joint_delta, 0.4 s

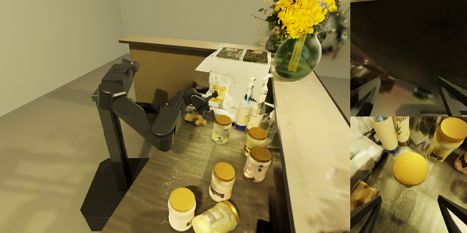R joints -77 41 74 -112 -65 -58 70, 636 -172 192, 65 10 -75, 15 -99 1, 99. L joints -26 -8 2 112 0 2 -28, 416 257 -119, 85 8 -52, 1 -99 -14, 99. Torso joints 60. Base. Camera 436 -1052 779, 0 83 -56, 100 0 0

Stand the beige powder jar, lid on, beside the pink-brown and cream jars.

R497499512511472501476501 B500500500
